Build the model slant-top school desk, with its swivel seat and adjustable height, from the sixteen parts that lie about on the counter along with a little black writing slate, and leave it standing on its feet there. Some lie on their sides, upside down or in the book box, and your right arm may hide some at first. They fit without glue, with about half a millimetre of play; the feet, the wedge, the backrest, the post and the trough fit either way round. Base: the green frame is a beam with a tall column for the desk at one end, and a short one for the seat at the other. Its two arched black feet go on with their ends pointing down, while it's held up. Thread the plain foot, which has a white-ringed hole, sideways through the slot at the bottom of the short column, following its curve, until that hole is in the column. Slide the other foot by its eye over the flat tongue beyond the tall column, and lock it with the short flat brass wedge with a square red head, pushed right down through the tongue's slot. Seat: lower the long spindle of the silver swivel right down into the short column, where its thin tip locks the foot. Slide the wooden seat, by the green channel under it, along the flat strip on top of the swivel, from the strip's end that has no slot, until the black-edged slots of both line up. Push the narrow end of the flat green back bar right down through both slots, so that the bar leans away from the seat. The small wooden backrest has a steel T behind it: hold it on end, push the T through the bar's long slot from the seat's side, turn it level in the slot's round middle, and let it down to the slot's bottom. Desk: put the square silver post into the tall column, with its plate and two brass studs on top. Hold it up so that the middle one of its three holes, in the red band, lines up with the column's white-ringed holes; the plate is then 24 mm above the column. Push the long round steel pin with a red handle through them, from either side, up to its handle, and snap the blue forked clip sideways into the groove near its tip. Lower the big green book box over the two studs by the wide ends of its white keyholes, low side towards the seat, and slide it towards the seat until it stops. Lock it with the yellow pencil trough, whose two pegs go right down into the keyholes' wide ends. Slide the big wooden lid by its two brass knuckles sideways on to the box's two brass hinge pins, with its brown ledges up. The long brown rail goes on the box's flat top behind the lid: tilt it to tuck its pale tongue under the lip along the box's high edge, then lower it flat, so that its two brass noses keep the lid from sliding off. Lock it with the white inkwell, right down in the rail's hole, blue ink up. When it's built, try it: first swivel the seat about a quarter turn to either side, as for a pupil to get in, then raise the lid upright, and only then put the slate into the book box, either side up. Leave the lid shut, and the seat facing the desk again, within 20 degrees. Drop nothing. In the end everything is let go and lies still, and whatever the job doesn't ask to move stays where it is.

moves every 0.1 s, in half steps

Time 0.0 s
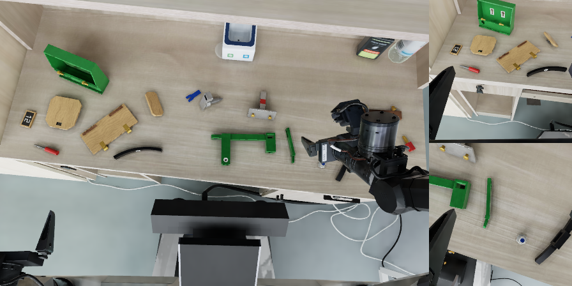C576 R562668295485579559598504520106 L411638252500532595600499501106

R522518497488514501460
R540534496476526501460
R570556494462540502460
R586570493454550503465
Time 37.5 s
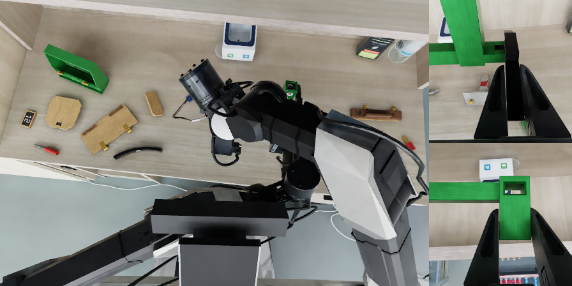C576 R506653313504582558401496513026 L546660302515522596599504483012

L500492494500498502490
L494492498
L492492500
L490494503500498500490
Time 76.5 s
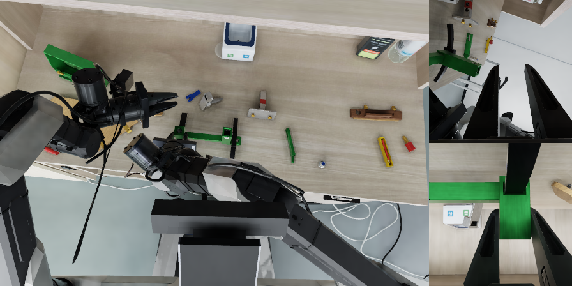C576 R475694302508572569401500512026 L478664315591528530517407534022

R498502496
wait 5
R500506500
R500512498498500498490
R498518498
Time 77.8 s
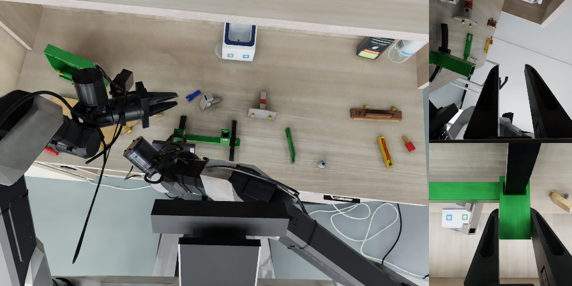C576 R474697301508572569401501511026 L478663315591528530517407534022

R502516502
R504514502
R504510502
R504508502
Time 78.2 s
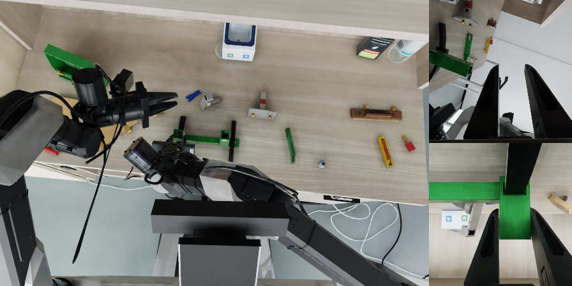C576 R474697301508572569401500511026 L478663315591528530517407533022

R504508502
R504508502
R504508502
R502508500
R502506498
R502506498
R502506498
R502504500
hold
R502504500
hold
R502502500500502500514
R502502500500502500507
R500502500500500500505
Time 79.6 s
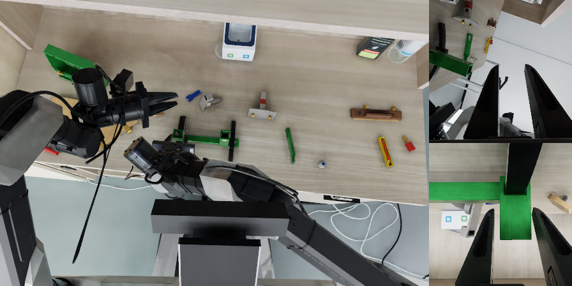C576 R474697302508572569401500511034 L478663315591528530517407533022

hold
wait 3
R497490488 L480496509500492506500
R497480476 L463492518501484512500
R494466462 L438486529501476520500
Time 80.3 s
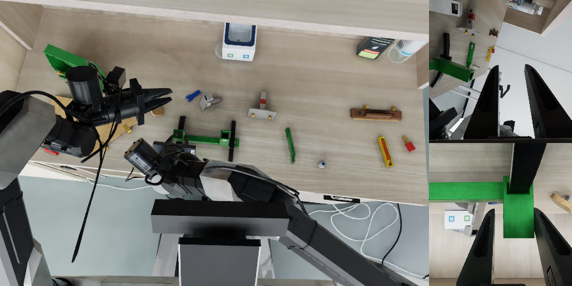C576 R475697301509572569401500512033 L475663317588531536519408533022

R489452451 L426486532499474524500
R517454453499504510505 L431486528497476522500
R548460461497514518505 L443486523499480518500
R586464469495524526500 L469492514501488510500
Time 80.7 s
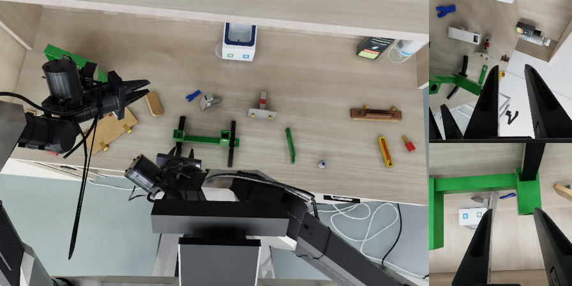C576 R480691290507573567402492519037 L461661323574545550528412538022

R607464478498532536500 L484494507500494504500
R623466479496534536500 L494500502
R623466479496534536500 L494500502
R621466479496534538500 L496500502
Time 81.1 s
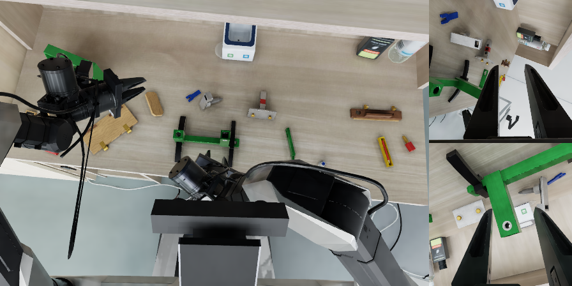C576 R502686285503577564415469542037 L459661324573546551528412539022

R621470479496536538500
R625474481496536538500
R623478481496536538500
R627482481496538538500
